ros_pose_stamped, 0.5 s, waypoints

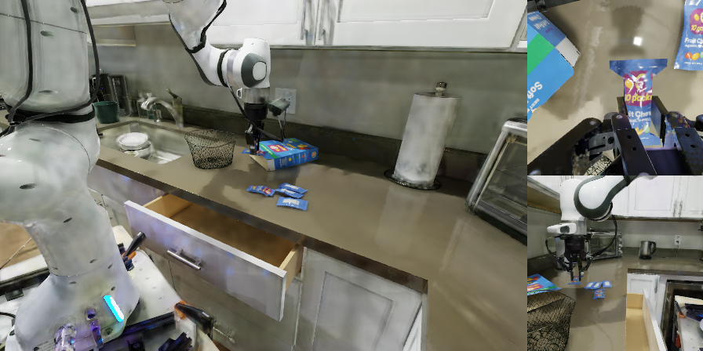R 554 127 108, 0 2 -100, -87 -49 -1, 26. Camera -19 -499 430, 63 64 -44, 72 -70 2
pose: {position: {x: 0.5542, y: 0.1274, z: 0.1081}, orientation: {x: -0.864, y: 0.503, z: 0.002, w: 0.008}}
gripper: {position: 0.0265}

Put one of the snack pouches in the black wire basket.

pose: {position: {x: 0.5204, y: 0.2977, z: 0.1586}, orientation: {x: -0.859, y: 0.512, z: 0.002, w: 0.000}}
gripper: {position: 0.0000}
